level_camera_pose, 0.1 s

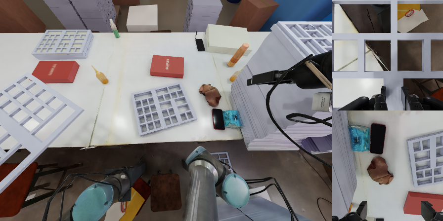R 346 276 228, 0 88 48, -100 2 -4, 87. L -618 352 -17, 0 100 0, -51 0 -86, 28. Camera 1436, 3 92 38, 100 -3 0
R587569307500588548400502496087 L345588246500600500449500414028

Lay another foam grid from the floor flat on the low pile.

L354577259500600500441500419000
